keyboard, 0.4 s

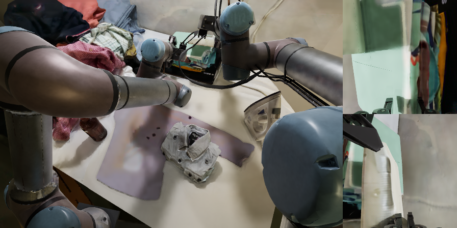R 142 508 677, 2 67 74, 27 -72 64, 9. L -46 642 733, 19 68 71, -27 73 -62, 33. Camera 764, -8 85 52, 100 9 0

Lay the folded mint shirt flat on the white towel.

R> x9 L> x4
